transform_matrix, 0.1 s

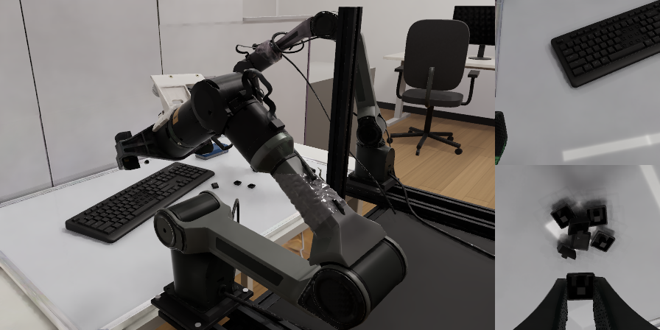R 313 -240 91, -12 -15 -98, 83 -56 -1, 15. L 103 291 253, 83 -10 -55, -15 -99 -5, 100. Camera -427 667 480, 61 -70 -36, -75 -66 0
right matrix: 0.546 0.830 -0.116 0.313 0.816 -0.558 -0.152 -0.240 -0.191 -0.012 -0.982 0.091; gripper: 0.015
left matrix: 0.536 -0.155 0.830 0.103 -0.122 -0.987 -0.105 0.291 0.835 -0.045 -0.548 0.253; gripper: 0.100

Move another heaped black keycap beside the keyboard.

right matrix: 0.699 0.710 -0.087 0.317 0.702 -0.704 -0.102 -0.205 -0.134 0.010 -0.991 0.086; gripper: 0.010
left matrix: 0.536 -0.155 0.830 0.103 -0.122 -0.987 -0.106 0.291 0.835 -0.045 -0.548 0.253
